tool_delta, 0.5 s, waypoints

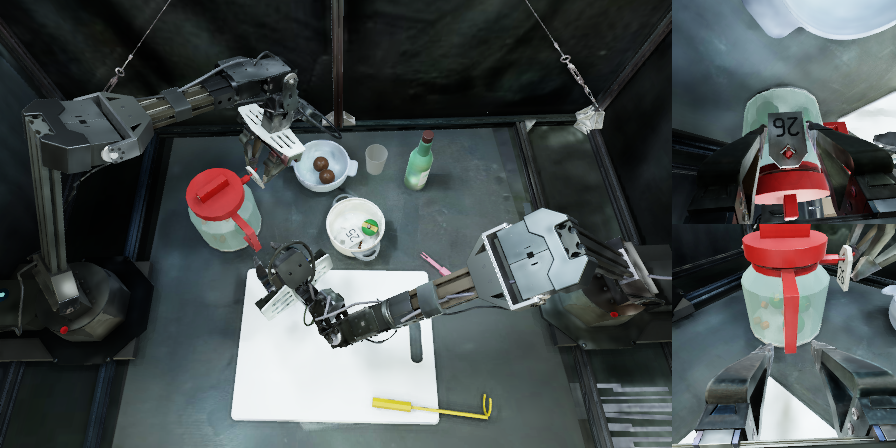R -137 736 298, -66 21 72, 74 0 68, 34. L -161 714 466, -28 92 -28, 69 -1 -73, 35. Camera 811, -1 90 44, 100 1 0

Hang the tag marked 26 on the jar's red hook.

R500500500500500500499 L500500502500499500517
